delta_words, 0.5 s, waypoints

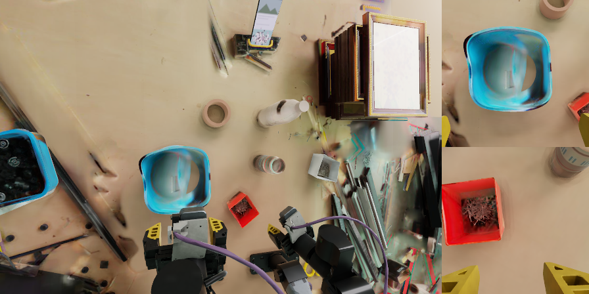R 314 573 -230, -26 91 32, 85 6 52, 44. L 26 423 -161, 0 89 46, 100 -2 3, 93. Camera 723, 23 97 0, 97 -23 0

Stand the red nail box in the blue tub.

R left 26 down 35 away 10 tipaway 2 ccw 3 tipleft 2 close 1
